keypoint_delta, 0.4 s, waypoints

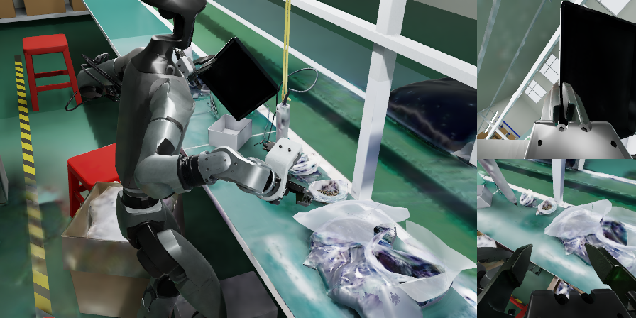R 101 555 806, 48 61 63, 77 5 -64, 82. L -74 470 1354, 88 -36 30, 47 75 -47, 5. Camera 746, 0 51 86, 100 0 0

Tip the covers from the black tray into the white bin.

L489498483506520490515539499
